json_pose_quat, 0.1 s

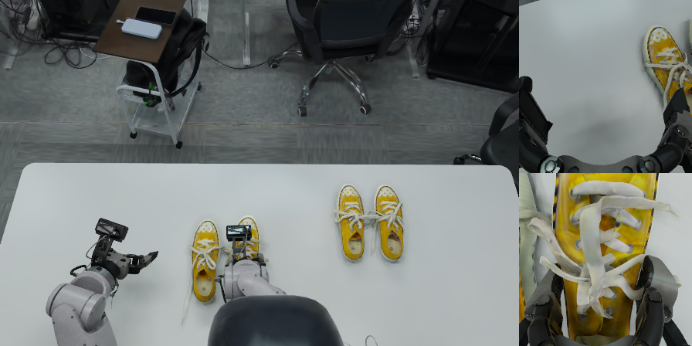R 463 47 40, 47 4 -88, 8 -100 0, 78. L 457 334 198, 78 -23 -58, -29 -96 -1, 121. Camera 61 14 1313, 48 0 -88, 2 -100 1
{"right": {"position": [0.463, 0.047, 0.040], "rotation": [0.009, -0.969, -0.038, -0.245], "gripper": 0.078}, "left": {"position": [0.457, 0.334, 0.198], "rotation": [0.064, 0.880, -0.133, 0.451], "gripper": 0.121}}

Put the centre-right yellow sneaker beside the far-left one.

{"right": {"position": [0.460, 0.048, 0.026], "rotation": [0.010, -0.969, -0.039, -0.242], "gripper": 0.038}}
